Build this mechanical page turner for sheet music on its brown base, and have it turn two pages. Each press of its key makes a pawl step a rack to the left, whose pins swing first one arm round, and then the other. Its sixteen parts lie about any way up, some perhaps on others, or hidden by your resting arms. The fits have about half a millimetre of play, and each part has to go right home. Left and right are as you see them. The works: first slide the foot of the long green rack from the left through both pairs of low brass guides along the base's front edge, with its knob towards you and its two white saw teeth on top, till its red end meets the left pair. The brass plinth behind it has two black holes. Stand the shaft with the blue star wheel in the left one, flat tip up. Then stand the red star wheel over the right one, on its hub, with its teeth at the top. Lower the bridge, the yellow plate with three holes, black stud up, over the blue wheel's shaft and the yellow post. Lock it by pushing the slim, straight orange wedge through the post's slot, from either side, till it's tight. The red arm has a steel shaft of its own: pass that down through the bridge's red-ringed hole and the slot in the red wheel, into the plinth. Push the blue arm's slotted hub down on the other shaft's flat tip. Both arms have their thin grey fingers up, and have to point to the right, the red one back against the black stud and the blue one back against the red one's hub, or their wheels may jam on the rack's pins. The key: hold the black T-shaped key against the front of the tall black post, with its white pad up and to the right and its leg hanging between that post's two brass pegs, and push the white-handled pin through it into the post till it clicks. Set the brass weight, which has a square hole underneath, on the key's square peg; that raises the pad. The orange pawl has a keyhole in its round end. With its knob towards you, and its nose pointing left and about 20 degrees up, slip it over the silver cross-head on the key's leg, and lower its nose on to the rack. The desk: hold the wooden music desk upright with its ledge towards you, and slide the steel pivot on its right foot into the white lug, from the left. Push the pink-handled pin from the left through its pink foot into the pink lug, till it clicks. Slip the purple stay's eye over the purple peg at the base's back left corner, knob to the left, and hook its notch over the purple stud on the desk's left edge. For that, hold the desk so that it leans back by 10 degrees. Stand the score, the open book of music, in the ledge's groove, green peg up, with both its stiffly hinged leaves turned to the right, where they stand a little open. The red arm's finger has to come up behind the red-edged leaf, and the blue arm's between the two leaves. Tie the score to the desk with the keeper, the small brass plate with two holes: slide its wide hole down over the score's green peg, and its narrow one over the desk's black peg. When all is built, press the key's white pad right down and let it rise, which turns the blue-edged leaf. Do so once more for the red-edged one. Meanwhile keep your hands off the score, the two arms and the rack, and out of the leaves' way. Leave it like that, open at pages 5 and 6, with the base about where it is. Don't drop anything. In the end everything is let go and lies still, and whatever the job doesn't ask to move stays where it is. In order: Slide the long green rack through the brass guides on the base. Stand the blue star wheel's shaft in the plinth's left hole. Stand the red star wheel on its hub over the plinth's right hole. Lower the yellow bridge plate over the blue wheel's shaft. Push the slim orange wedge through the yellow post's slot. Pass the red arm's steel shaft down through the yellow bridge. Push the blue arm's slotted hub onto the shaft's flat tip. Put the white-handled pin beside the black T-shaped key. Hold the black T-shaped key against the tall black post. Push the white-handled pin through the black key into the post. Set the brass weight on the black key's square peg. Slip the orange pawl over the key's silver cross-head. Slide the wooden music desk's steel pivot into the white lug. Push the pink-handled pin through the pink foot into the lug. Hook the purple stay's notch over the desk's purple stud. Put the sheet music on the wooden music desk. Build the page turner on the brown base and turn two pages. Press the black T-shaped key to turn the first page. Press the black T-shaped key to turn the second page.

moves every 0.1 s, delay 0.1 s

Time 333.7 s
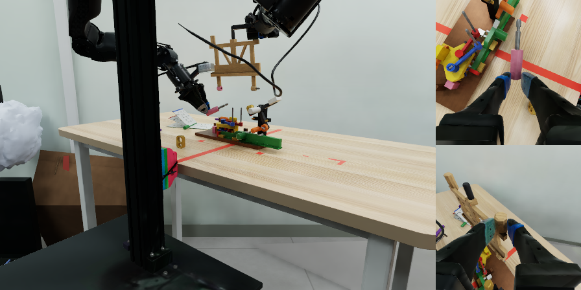C515 R528482487489525596599493514015e531477383 L495535470563575478472495404014e411483469

R505520513493504507490
R505521512492504508490 Le500493508
R505523513491504510490 Le500493508
R504518511493503507490
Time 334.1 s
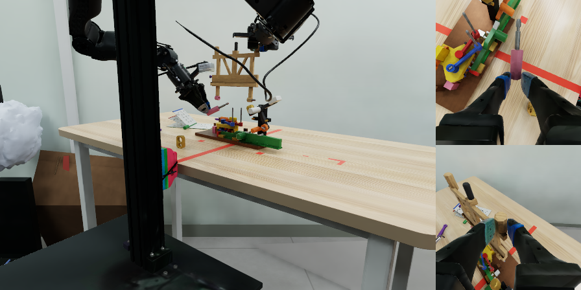C515 R530491491490534593599505509015e530479389 L495535470563574478473495404014e411482471

R503516508493503506490
R503514508493503507490
R502513508494503507490
R502509506495502505490
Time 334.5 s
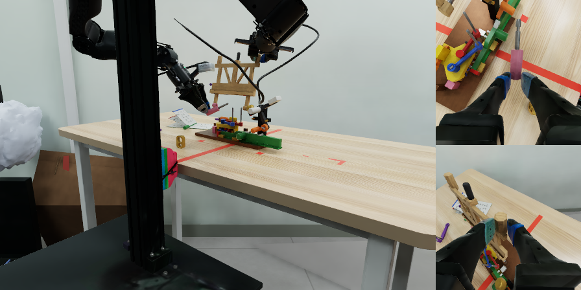C515 R531498494490543590599516503015e529479394 L495535470563575478473495404014e411482471

R501507504497501503490
R500505504 Le500494506
R499506504499501501490 Le500494507
R499506504499501501490
